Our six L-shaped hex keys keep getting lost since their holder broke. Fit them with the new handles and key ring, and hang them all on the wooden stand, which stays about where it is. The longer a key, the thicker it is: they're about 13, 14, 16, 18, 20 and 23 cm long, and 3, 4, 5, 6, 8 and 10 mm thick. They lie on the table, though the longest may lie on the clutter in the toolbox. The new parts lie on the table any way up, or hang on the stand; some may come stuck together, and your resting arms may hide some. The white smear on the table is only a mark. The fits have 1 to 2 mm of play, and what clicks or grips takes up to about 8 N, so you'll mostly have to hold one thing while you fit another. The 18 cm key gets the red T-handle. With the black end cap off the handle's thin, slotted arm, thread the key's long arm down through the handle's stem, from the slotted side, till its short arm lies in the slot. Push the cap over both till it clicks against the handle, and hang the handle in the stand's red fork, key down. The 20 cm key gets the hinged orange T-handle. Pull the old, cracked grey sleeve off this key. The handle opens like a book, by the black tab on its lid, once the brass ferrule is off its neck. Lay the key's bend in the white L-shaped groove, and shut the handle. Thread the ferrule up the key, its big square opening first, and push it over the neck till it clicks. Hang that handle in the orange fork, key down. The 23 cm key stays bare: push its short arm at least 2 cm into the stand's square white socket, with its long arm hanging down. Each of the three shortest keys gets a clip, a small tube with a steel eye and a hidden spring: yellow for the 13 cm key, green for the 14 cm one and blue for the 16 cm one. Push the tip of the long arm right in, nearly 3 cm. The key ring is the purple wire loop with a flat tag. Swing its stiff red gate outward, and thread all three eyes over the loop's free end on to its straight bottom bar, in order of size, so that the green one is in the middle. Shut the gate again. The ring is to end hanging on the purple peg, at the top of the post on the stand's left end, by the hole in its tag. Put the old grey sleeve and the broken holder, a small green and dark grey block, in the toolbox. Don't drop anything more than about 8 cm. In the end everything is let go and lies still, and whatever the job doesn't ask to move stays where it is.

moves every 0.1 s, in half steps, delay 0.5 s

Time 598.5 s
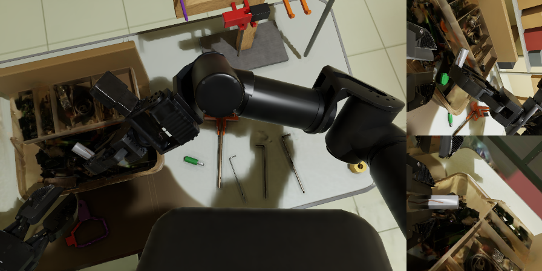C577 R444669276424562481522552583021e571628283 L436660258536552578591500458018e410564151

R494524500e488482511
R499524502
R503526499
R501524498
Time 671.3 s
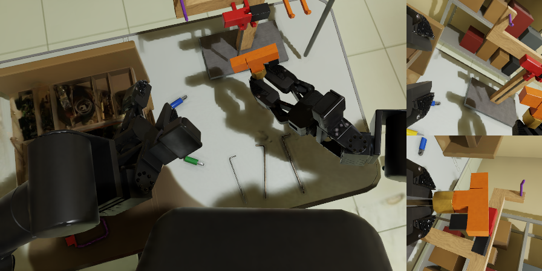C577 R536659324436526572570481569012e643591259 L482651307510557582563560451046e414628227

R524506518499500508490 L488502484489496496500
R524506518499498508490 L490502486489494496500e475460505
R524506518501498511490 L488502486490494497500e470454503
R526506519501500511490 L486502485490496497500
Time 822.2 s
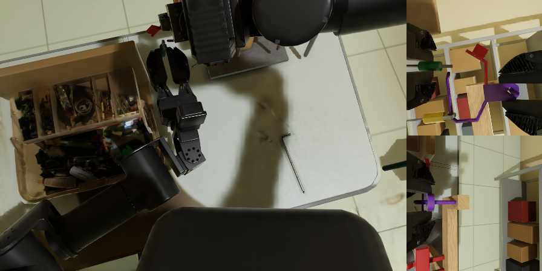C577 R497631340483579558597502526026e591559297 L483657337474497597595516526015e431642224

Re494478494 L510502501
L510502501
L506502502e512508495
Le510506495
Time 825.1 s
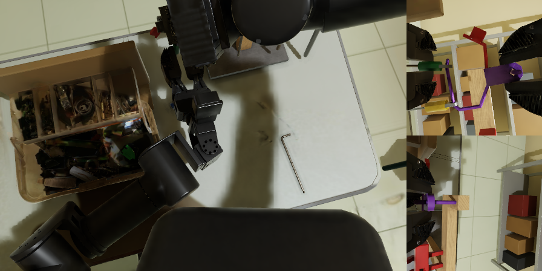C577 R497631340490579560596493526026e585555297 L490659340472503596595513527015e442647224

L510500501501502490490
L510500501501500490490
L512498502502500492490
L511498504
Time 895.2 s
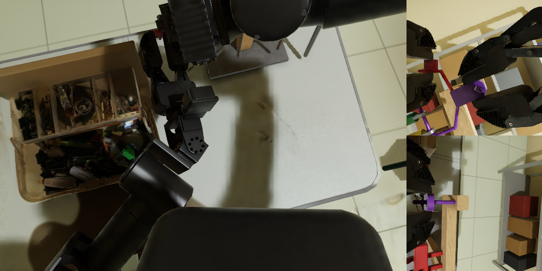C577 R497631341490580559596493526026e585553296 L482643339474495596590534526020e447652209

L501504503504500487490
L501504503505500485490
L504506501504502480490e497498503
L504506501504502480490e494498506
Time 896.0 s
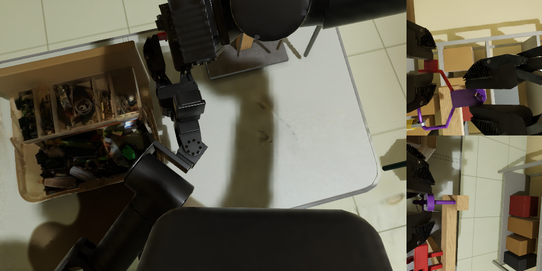C577 R497631341490580559596493526026e585553296 L484646339474495596596507526020e450653207

L502504501505500485490e494498511
L500502500502500494514e486496512
L499500502500500500514
L500500500500500500512
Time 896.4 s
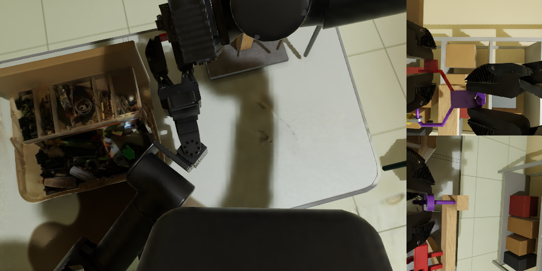C577 R497631341490580559596493526026e585553296 L485647340474496597597496526020e450653208

L500502500500500500506
hold
hold
hold
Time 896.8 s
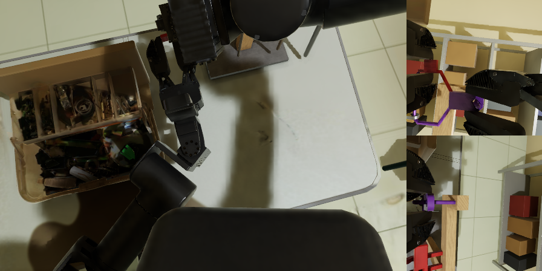C577 R497631341490580559596493526026e585553296 L486647340474495596596487525024e450653209

hold
hold
hold
hold
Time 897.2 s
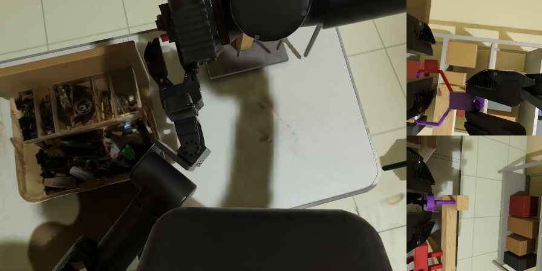C577 R497631341490580559596493526026e585553296 L486648340474495596596487525033e450653208

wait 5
L502500488
L505500477
L510502470
L510504470
L506502481e487496496
L506500481e484496497
L507498477
L511500472
L510502470
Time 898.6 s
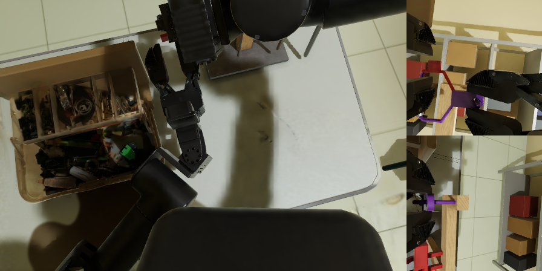C577 R497631341490580559596493526026e585553296 L486648336474495596596487526033e449653206

L510500470
L510502470
L507502479
L507502479
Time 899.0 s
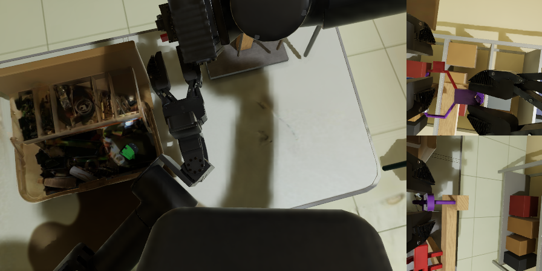C577 R497631341490580559596493526026e585553296 L488648331474495596596487526033e447653204

R503502499497500501490 L506500475
R501502498497500503490 L510500470
L510500470
R501502498499500504490 L510502470
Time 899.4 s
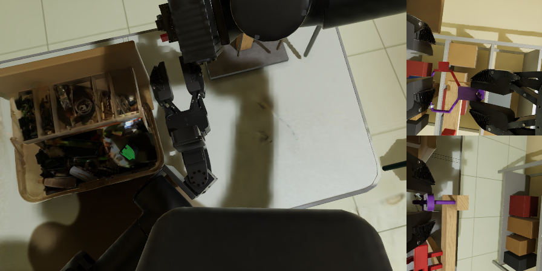C577 R497631341490580559596493526026e585553296 L489648326474495596596487526033e447653201

L508502469
R501502498499500504490 L508502475
R501502498499500502516 L504500487
R503502499499500502516 L501498496
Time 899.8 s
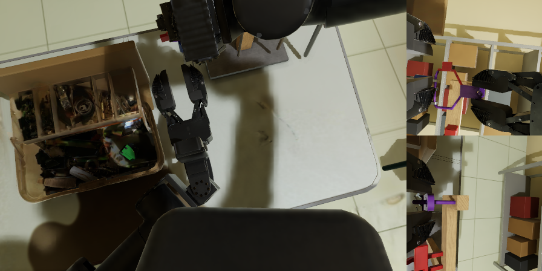C577 R497631341489580558596495526026e585553296 L490649321474495596596487526033e446652198

R503500499500500500514
R496494499500500500507
R494494498
R496494501
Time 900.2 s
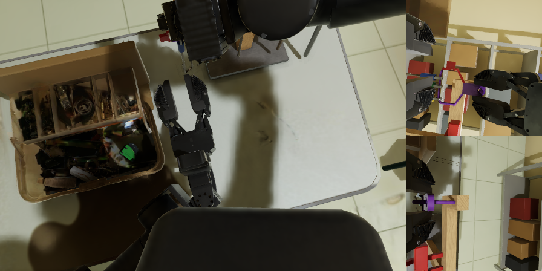C577 R497631341487580558596497526026e587554296 L492649316474495596596487525033e445652195

R499496502
hold
R500488494
R502480486
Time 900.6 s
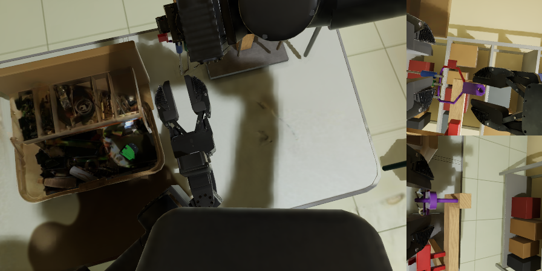C577 R498632340487581557596497526040e587554296 L492649316474495596596487525033e445652194

R502480486
R503482484
R504480482
R503480484
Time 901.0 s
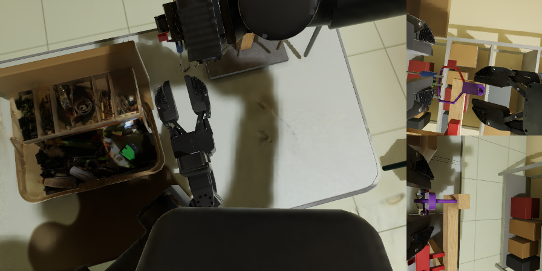C577 R498632340487581558597497526040e587553296 L492649316474495596596487525033e445652194

R509484486
R515488486
R515488486
R513488485
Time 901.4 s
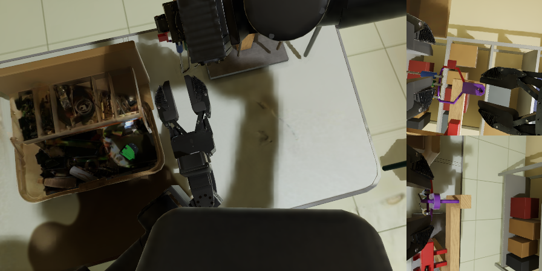C577 R498628338487581558596497526040e588552295 L492649316474495596596487525033e445652194

R512490487
R509494490
R509494492
R509494492
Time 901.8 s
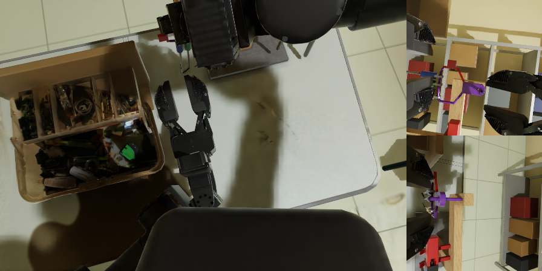C577 R500625335487581558596497526040e591550294 L492649316474495596596487525033e445652194

R511494493
R509496490
R509496492
R509496492
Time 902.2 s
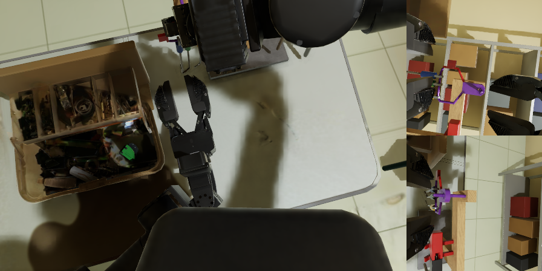C577 R502623333487581558596497526040e593549293 L492649316474495596596487525033e445652194

R508496494
R507498492
R509498492
R508496494e507488492
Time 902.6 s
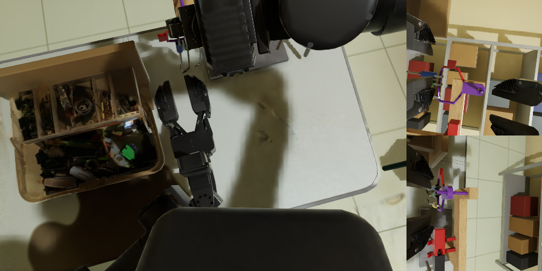C577 R504622332487581558596497526040e595549292 L492649316474495596596487525033e445652194

R508496494e507488492
R508496494
R509500492
R508498494
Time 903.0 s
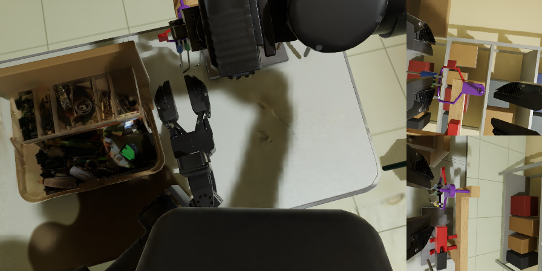C577 R505621331487581558596497526040e597549292 L492649316474495596596487525033e445652194

R508500496
R505500497
hold
hold
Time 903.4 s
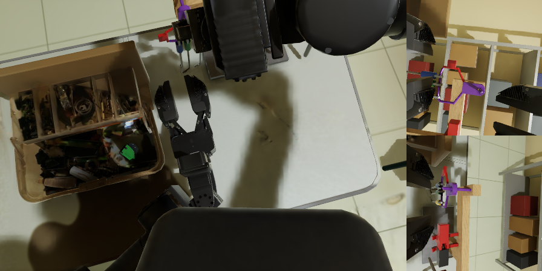C577 R507620329487580558596497526040e598547291 L492649316474495596596487525033e445652194

hold
L501504498500500500540
L501508496500500500540
L502510494498500499539
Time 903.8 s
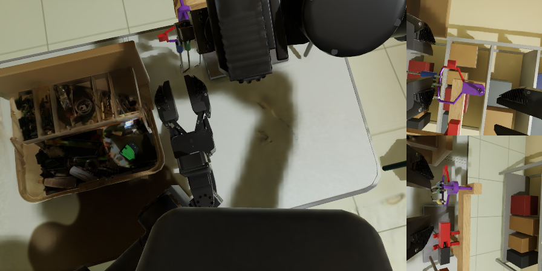C577 R508619329487581558596497526040e599547290 L492649316474495596596487525033e445652194

L504510495498500499522
L504510495500500500511
L501510496
L502510494
L504508495
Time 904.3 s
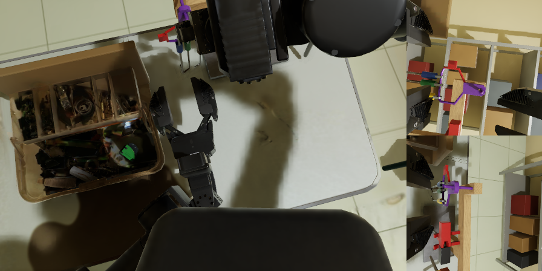C577 R508620329487581558596497526040e599547290 L492649315474495596596487526064e446652194

L504510495
L502510494
L502510494
L504510495
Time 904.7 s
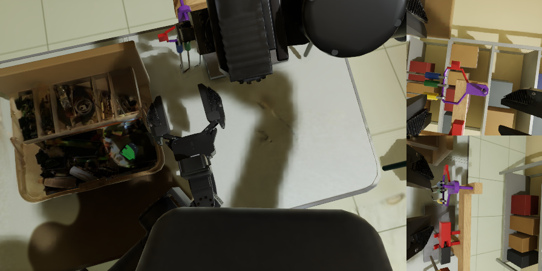C577 R508620329487581558596497526040e599547290 L492651315474495596596487526081e446652194

L503506497
L503502499
hold
hold
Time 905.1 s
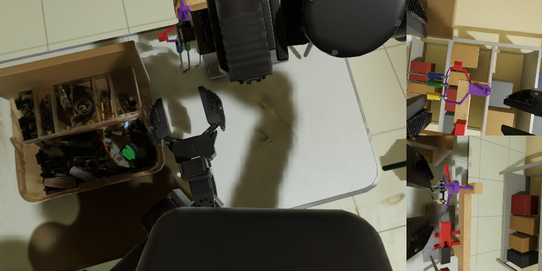C577 R508620329487581558596497526040e599547290 L492652314474495596596487526081e446652193

hold
hold
hold
hold
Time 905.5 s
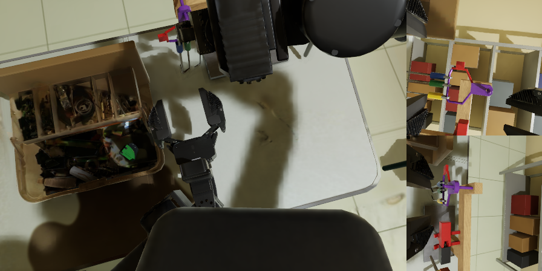C577 R508620329487581558596497526040e599547290 L492653313474495596596488526081e446652193

hold
hold
hold
hold
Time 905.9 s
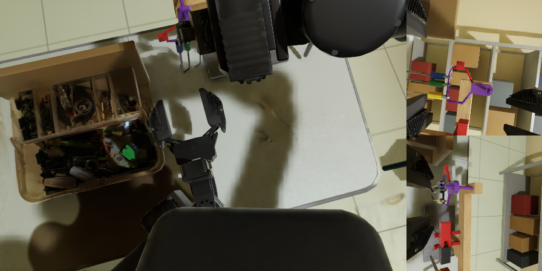C577 R508620329487581558596497526040e599547290 L492653313474495596596488526081e446652193

hold
hold
hold
hold
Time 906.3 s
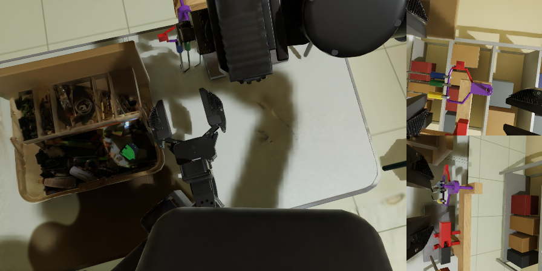C577 R508620329487581558596497526040e599547290 L493653313474495596596487526081e446652193

done
